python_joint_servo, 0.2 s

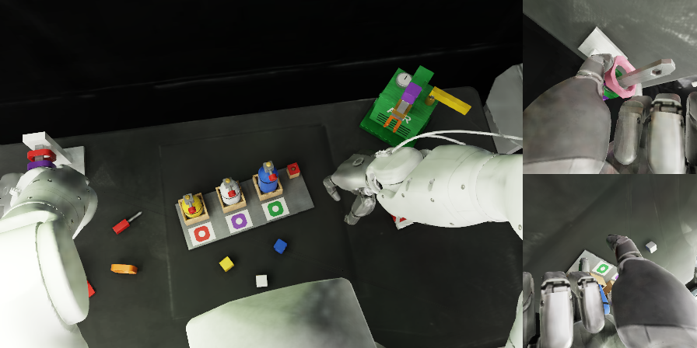R joints 139 -19 -83 108 -49 -14 1, 388 -186 100, -28 0 -96, -95 -14 28, 40, tips -55 -70 201, -52 -119 200, -27 -76 100, -7 -79 93, 14 -82 85. L joints 129 -6 -100 84 40 -30 -26, 519 403 117, 17 0 -99, 3 100 1, 43, tips -49 70 197, -49 124 198, -26 77 98, -6 78 94, 16 80 88. Camera 170 25 1028, 32 -6 -94, -18 -98 0
right.servo_j([2.429, -0.333, -1.453, 1.880, -0.854, -0.245, 0.024])
right.gripper.move(0.040)
right.move_thumb(-0.055, -0.070, 0.201)
right.move_index(-0.052, -0.119, 0.200)
right.move_middle(-0.027, -0.076, 0.100)
right.move_ring(-0.007, -0.079, 0.093)
right.move_little(0.014, -0.082, 0.085)
left.servo_j([2.248, -0.109, -1.750, 1.463, 0.704, -0.522, -0.448])
left.gripper.move(0.043)
left.move_thumb(-0.049, 0.070, 0.197)
left.move_index(-0.049, 0.124, 0.198)
left.move_middle(-0.026, 0.077, 0.098)
left.move_ring(-0.006, 0.078, 0.094)
left.move_little(0.016, 0.080, 0.088)

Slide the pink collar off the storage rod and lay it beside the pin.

right.gripper.move(0.042)
left.servo_j([2.283, -0.109, -1.756, 1.509, 0.703, -0.531, -0.438])
left.gripper.move(0.000)
left.move_middle(-0.026, 0.077, 0.099)
